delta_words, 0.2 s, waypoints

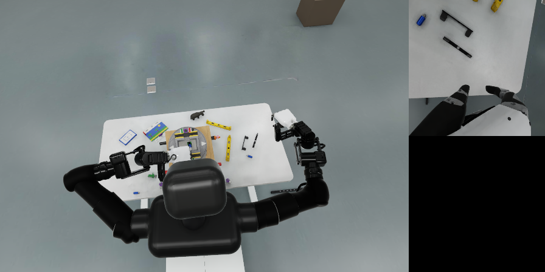R 362 977 627, -25 93 27, -22 -32 92, 25, tips -3 143 198, -3 171 212, -19 118 166, -41 123 160, -62 131 156. L -121 978 402, -3 99 16, 98 0 18, 11, tips 13 124 200, 15 157 214, 27 115 170, 49 119 164, 70 124 158. Camera 1151, -1 87 49, 100 1 0

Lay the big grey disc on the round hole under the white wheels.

R right 0 open 5i500500500m500500500 L right 5 down 21 near 3 cw 1 close 11t500500500r500500500
